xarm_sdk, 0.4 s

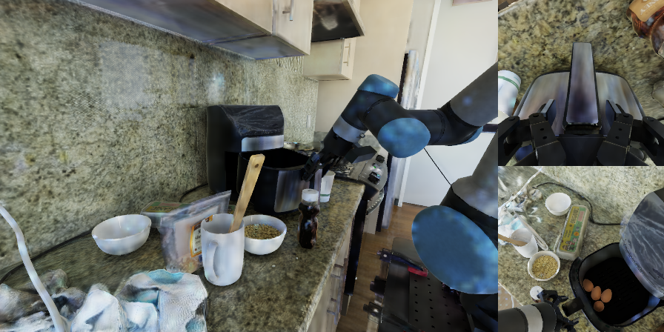R 414 -150 157, 51 -20 -84, 35 94 -1, 60. Camera 212 534 357, 52 -82 -25, -84 -54 1
arm.set_servo_cartesian([413.8, -150.5, 157.3, -179.5, 32.9, 159.8])
arm.set_gripper_position(602)

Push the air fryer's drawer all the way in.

arm.set_servo_cartesian([413.4, -149.7, 157.2, -179.6, 32.9, 159.7])
arm.set_gripper_position(203)
